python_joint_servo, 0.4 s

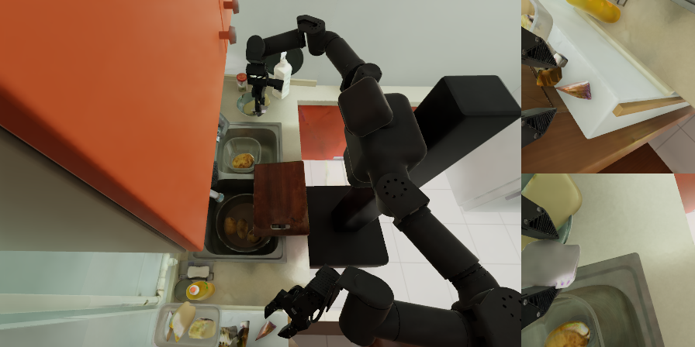R joints 87 -110 -73 -71 30 -70 52, 382 -449 108, -7 -1 -100, 26 97 -3, 56. L joints -72 117 -61 -125 -27 -32 -67, 328 539 318, 40 35 -85, -67 75 0, 50. Camera 370 481 1120, 1 -46 -89, -100 -1 0
right.servo_j([1.510, -1.927, -1.279, -1.234, 0.527, -1.222, 0.911])
right.gripper.move(0.056)
left.servo_j([-1.249, 2.041, -1.063, -2.174, -0.470, -0.559, -1.161])
left.gripper.move(0.050)

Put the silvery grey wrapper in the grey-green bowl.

right.servo_j([1.497, -2.188, -1.296, -0.778, 1.201, -1.458, 0.198])
right.gripper.move(0.016)
left.gripper.move(0.051)
